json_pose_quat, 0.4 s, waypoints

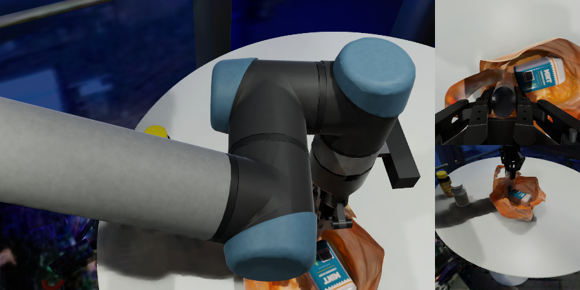R 573 -89 115, 0 0 -100, -26 -97 0, 27. Camera 326 -328 730, 19 53 -83, 94 -34 0
{"arm": {"position": [0.573, -0.089, 0.115], "rotation": [0.001, -0.992, 0.129, 0.001], "gripper": 0.027}}

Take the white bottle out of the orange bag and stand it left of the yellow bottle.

{"arm": {"position": [0.571, -0.086, 0.253], "rotation": [0.000, -0.991, 0.131, 0.001], "gripper": 0.000}}
